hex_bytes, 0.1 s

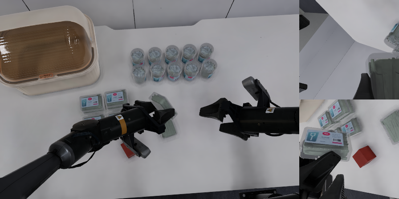R 172 600 163, -68 70 20, 67 71 -22, 97. L 38 631 200, 80 43 42, -60 59 54, 56. Camera 845, 0 94 34, 100 0 0

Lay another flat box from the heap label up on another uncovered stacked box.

7E975584E8CF7A481607A7E87EE7A48548058E57E8
